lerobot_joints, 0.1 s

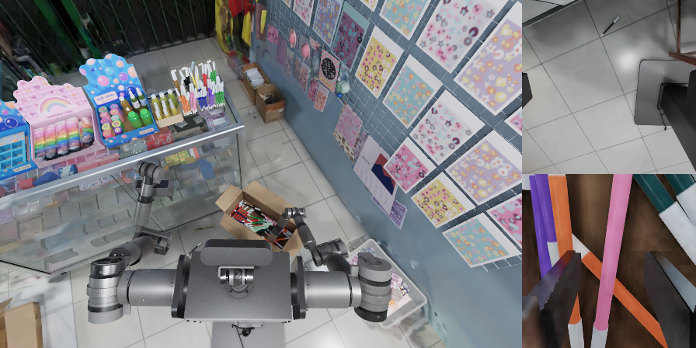R joints 128 -95 -106 -22 22 67 -50, 377 -146 -555, -16 20 -97, 80 -55 -25, 31. L joints -115 -87 104 -109 -11 133 -21, 452 425 -171, -2 0 -100, 3 -100 0, 80. Camera -100 -39 1101, 48 -2 -88, 1 -100 2
{"right_j1.pos": 127.9, "right_j2.pos": -94.7, "right_j3.pos": -106.5, "right_j4.pos": -21.9, "right_j5.pos": 22.1, "right_j6.pos": 67.3, "right_j7.pos": -49.5, "right_grip.pos": 39, "left_j1.pos": -115.3, "left_j2.pos": -87.4, "left_j3.pos": 104.4, "left_j4.pos": -108.8, "left_j5.pos": -11.3, "left_j6.pos": 133.2, "left_j7.pos": -21.5, "left_grip.pos": 100}

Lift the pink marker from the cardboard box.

{"right_j1.pos": 128.8, "right_j2.pos": -95.1, "right_j3.pos": -106.4, "right_j4.pos": -18.9, "right_j5.pos": 22.3, "right_j6.pos": 65.6, "right_j7.pos": -50.1, "right_grip.pos": 29, "left_j1.pos": -115.2, "left_j2.pos": -87.6, "left_j3.pos": 104.6, "left_j4.pos": -108.8, "left_j5.pos": -11.2, "left_j6.pos": 133.0, "left_j7.pos": -21.6, "left_grip.pos": 100}
